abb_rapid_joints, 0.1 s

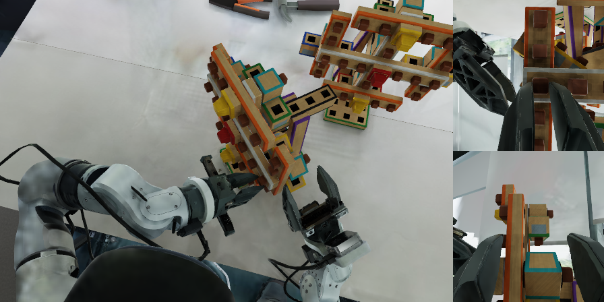R joints -4 -19 12 -1 49 -47 46, 256 -111 216, 50 51 70, 68 -73 4, 55. L joints -69 48 -40 -43 63 -44 -56, 244 -40 194, 55 -68 -48, 77 63 -1, 13. Camera 90 -33 687, 37 9 -92, 24 -97 0
T_ROB_R: MoveAbsJ [-3.6,-18.7,11.7,-0.7,49.4,-47.3,46.3], vmax, fine, tool0;
T_ROB_R: g_MoveTo 54.9;
T_ROB_L: MoveAbsJ [-68.9,48.0,-39.9,-43.4,63.3,-44.5,-56.0], vmax, fine, tool0;
T_ROB_L: g_MoveTo 13.1;

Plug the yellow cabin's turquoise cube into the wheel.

T_ROB_R: MoveAbsJ [-0.7,-20.8,10.8,-4.2,51.0,-46.4,45.7], vmax, fine, tool0;
T_ROB_R: g_MoveTo 55.8;
T_ROB_L: g_MoveTo 0.0;
